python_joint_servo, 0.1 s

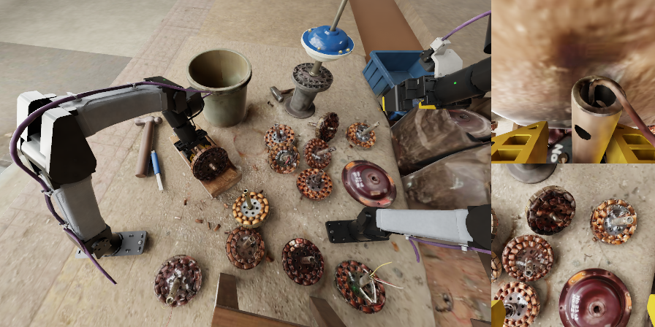R joints -12 78 98 -83 -5 -12, 277 -445 315, 46 -1 -89, 1 -100 1, 93. L joints -35 122 99 -77 31 -69, 257 118 102, -40 -34 -85, 61 -79 2, 35. Camera -33 -5 617, 45 -5 -89, -5 -100 3
right.servo_j([-0.213, 1.358, 1.709, -1.454, -0.092, -0.211])
right.gripper.move(0.093)
left.servo_j([-0.608, 2.124, 1.725, -1.338, 0.533, -1.213])
left.gripper.move(0.035)

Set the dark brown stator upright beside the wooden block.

left.servo_j([-0.613, 2.081, 1.700, -1.298, 0.565, -1.218])
